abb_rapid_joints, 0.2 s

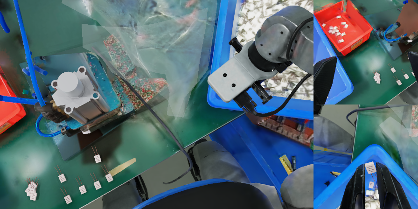R joints -37 -78 45 -21 18 13 70, 190 -152 113, -17 40 -90, 95 31 -5, 11. L joints 23 41 73 -48 -17 74 -81, 161 285 205, 75 -30 -59, -34 -94 4, 82. Camera 103 12 747, 17 -6 -98, -34 -94 0
T_ROB_R: MoveAbsJ [-36.7,-78.2,44.5,-21.0,18.1,12.5,70.2], vmax, fine, tool0;
T_ROB_R: g_MoveTo 10.9;
T_ROB_L: MoveAbsJ [23.1,40.5,72.7,-48.4,-16.9,73.6,-81.2], vmax, fine, tool0;
T_ROB_L: g_MoveTo 82.2;

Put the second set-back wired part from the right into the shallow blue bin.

T_ROB_R: MoveAbsJ [-30.2,-79.6,42.2,-7.8,21.0,-0.1,68.0], vmax, fine, tool0;
T_ROB_R: g_MoveTo 0.0;
